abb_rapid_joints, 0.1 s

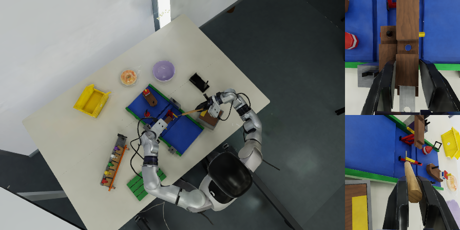R joints -41 -55 12 26 12 -39 73, 327 -151 134, 30 80 -52, 73 16 67, 12. L joints -87 50 -73 18 -37 38 -53, 373 74 89, 18 -45 -87, -98 -17 -12, 26. Camera 117 177 1215, 24 -18 -95, -61 -79 0
T_ROB_R: MoveAbsJ [-40.6,-54.6,11.7,25.7,11.8,-38.8,73.2], vmax, fine, tool0;
T_ROB_R: g_MoveTo 11.9;
T_ROB_L: MoveAbsJ [-87.3,49.7,-73.1,17.9,-36.9,37.9,-53.3], vmax, fine, tool0;
T_ROB_L: g_MoveTo 26.1;

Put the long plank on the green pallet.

T_ROB_R: MoveAbsJ [-41.5,-54.3,11.7,29.5,12.6,-41.6,74.2], vmax, fine, tool0;
T_ROB_R: g_MoveTo 0.0;
T_ROB_L: MoveAbsJ [-84.5,59.5,-71.7,10.5,-37.9,32.4,-55.8], vmax, fine, tool0;
T_ROB_L: g_MoveTo 15.1;
